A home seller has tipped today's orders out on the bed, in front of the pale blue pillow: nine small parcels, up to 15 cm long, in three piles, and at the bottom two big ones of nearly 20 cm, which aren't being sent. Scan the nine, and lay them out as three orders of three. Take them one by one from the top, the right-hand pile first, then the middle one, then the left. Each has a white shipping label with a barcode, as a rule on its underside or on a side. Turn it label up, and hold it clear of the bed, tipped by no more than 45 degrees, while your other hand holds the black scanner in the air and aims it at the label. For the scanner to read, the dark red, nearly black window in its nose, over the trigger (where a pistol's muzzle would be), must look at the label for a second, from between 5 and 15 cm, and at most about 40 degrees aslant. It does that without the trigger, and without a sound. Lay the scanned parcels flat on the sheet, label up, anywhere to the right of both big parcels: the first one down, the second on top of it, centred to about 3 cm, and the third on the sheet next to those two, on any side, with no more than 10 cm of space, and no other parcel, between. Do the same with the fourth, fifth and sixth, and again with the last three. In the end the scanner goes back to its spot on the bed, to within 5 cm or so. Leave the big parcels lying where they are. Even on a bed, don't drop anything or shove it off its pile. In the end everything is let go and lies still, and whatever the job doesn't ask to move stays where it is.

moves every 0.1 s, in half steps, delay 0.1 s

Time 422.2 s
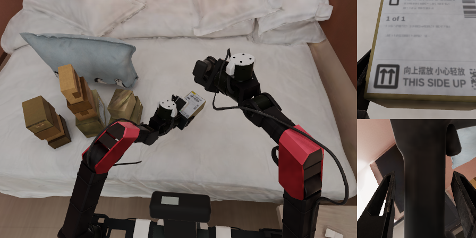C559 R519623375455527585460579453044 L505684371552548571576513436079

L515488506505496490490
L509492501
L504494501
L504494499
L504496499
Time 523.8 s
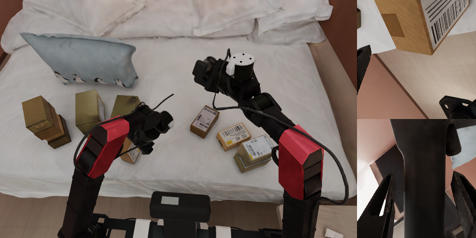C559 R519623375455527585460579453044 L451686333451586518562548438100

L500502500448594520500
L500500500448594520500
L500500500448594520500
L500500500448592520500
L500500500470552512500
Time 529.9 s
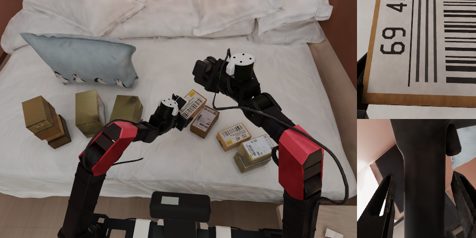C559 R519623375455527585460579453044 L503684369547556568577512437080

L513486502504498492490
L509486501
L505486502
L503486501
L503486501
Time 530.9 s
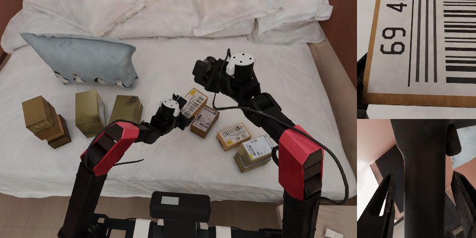C559 R519623375455527585460579453044 L505683369548553570578510438080

hold
hold
hold
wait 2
L523520505497498499490
L544540510496496495490
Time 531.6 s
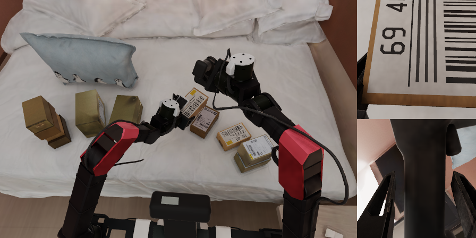C559 R519623375455527585460579453044 L506682370548552570578510439080

L560556507494496494490
L539548501493498498490
L537542504496498499490
L544536510498494494490
L555550513495494493490
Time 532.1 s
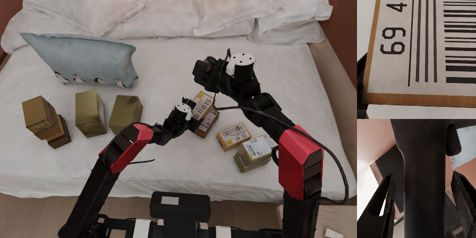C559 R519623375455527585460579453044 L516691372548552570581504442080

L549568508494498496490
L537578510
L518558511
L509542507
L503534508
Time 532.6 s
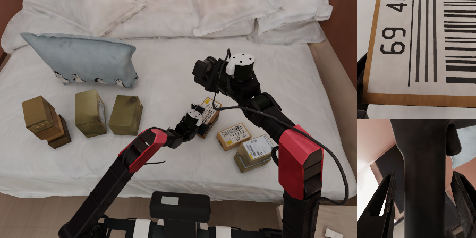C559 R519623375455527585460579453044 L525706373548554570582501443080

L500524506500498500517
L497518503498498501517
L498506501500500500515
L496508499
L495514498
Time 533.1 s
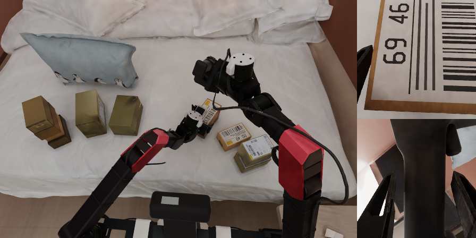C559 R519623375455527585460579453044 L526707375549551571583500444096

L495516498
L495516498
L478476474
L461440450
L446428455502496499500
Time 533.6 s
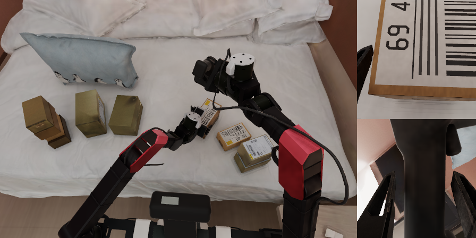C559 R519623375455527585460579453044 L523707372547554570583500444096

L440436472506492498500
L440468479502490499500
L432492481501488502500
L423488491504486501504
L418484497504486501504
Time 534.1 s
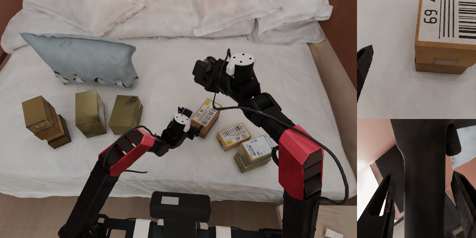C559 R519623375455527585460579453044 L512695365544551574585501448096

L445488500504490499500
L446490497504490499500
L437490494504488501500
L421490493503486501500
L444488498504490501500
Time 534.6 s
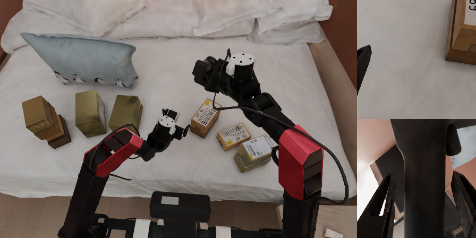C559 R519623375455527585460579453044 L495692364536548580591503458099

L446488497504490501500
L437486494504488501500
L423488493504488501500
L444488498504490501500
L444490496503490501500
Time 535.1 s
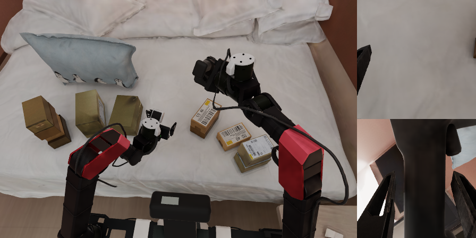C559 R519623375455527585460579453044 L480689364528544585594504467099

L435486495504488501500
L424484495506486500500
L444488498504490501500
L447492495503492501500
L435488495504490501500
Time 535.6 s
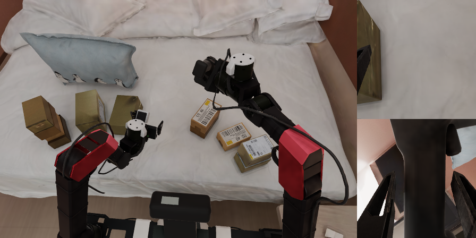C559 R519623375455527585460579453044 L466686363521541589597505475099

L420484496506486500500
L446488496504490501500
L449490494503490501500
L437488494504488501500
L422482495506486500500
